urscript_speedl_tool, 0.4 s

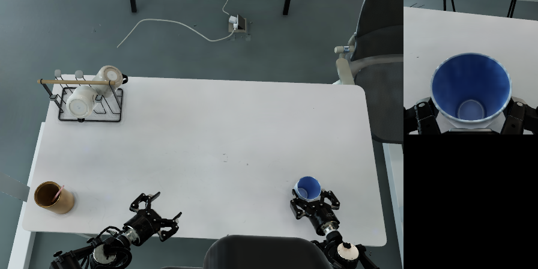R 339 1144 273, -20 50 84, 97 0 23, 75. L -96 1078 212, 59 50 64, -73 0 68, 88. Camera 1209, 0 93 38, 100 0 0

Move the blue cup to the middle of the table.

speedl(in_tool([0.042, -0.062, -0.005, 0.10, -0.02, -0.06]), a=5) # right
rq_move(153) # right
speedl(in_tool([0.000, 0.000, 0.000, 0.00, 0.00, 0.00]), a=5) # left
rq_move(0) # left
